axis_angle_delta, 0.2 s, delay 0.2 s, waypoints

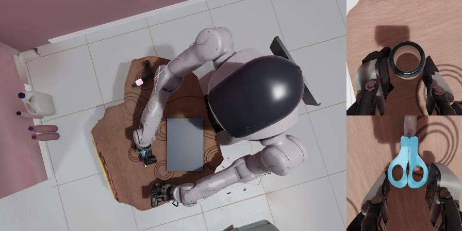R 521 -27 48, 31 23 -92, 93 -26 25, 47. L 562 212 97, 68 -30 -67, -40 -92 0, 38. Camera 301 -39 1398, -3 -5 -100, -87 50 0

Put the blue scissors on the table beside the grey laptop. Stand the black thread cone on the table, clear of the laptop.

right position: 0.1 0.1 -1.4; rotation: -0.18 -0.29 0.94 1.6; gripper: 0.2
left position: -0.1 0.0 -2.1; rotation: 0.01 0.09 1.00 1.9; gripper: 2.5
